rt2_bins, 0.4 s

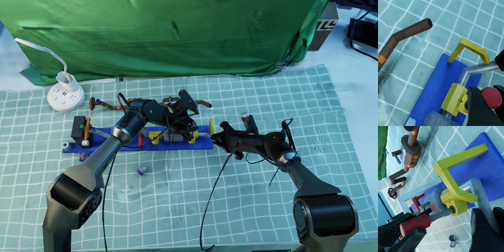R 387 -142 88, 38 65 -66, -53 -43 -73, 14. L 419 -64 134, 16 -60 -78, -89 -44 15, 18. Camera 48 -27 902, 43 -3 -90, -3 -100 2

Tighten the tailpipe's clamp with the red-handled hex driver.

0 128 128 128 128 128 128 255 131 128 140 129 128 128 249
